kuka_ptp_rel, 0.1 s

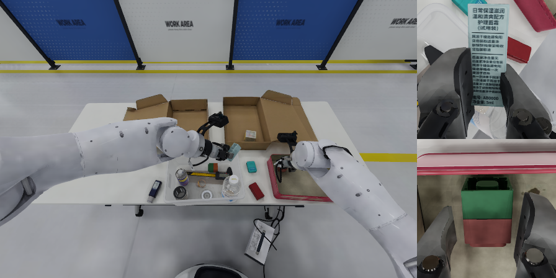R joints -45 -55 45 -72 -39 24 66, 532 -294 32, 33 -1 -94, -3 -100 0, 44. L joints -8 -69 32 -74 -38 -12 -21, 505 -43 173, 19 -73 -66, -64 -60 48, 18. Camera 214 24 682, 58 2 -82, 1 -100 -1

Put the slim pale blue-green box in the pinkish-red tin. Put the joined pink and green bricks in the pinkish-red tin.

R: GRIP(44.6)
L: PTP_REL {A1 0.27, A2 -0.54, A3 -0.21, A4 0.44, A5 -0.61, A6 0.57, A7 0.12}
L: GRIP(14.2)
